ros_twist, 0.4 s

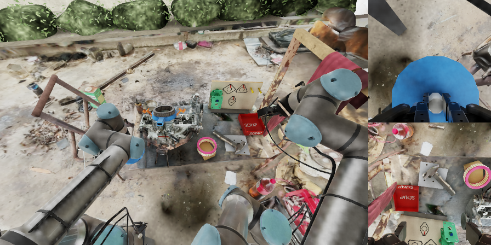R 376 -361 418, 48 1 -88, -2 100 0, 88. L 403 293 179, 1 -1 -100, 66 75 0, 23. Camera -43 26 924, 63 -4 -77, -8 -100 -2

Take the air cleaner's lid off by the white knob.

right_twist: {linear: {x: 0.000, y: 0.000, z: 0.000}, angular: {x: 0.00, y: 0.00, z: 0.00}}
right_gripper: {position: 0.088}
left_twist: {linear: {x: 0.035, y: -0.037, z: -0.151}, angular: {x: 0.02, y: 0.00, z: -0.07}}
left_gripper: {position: 0.000}
